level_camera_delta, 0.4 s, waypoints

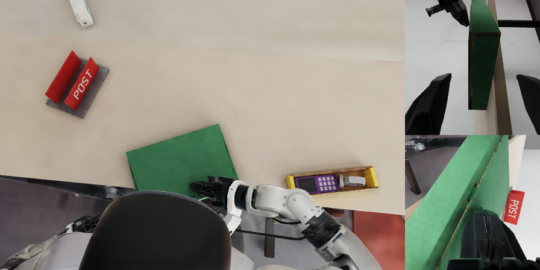R -18 639 75, -84 48 23, -47 -87 11, 0. L -184 665 17, 88 0 47, 0 100 0, 62. Camera 684, 0 96 29, 100 0 0

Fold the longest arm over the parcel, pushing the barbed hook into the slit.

R499506496497500499500 L500500500500500500501
